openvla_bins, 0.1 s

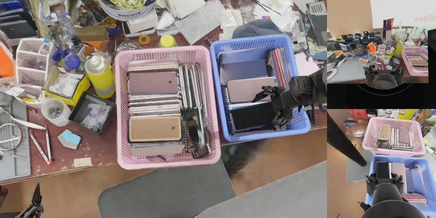R 268 16 1025, -40 31 86, -19 -95 25, 79. L -337 181 841, -6 -64 77, 100 -7 1, 89. Camera 1090, 0 -27 -96

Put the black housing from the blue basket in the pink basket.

128 128 130 128 128 128 227 128 128 128 128 128 128 255
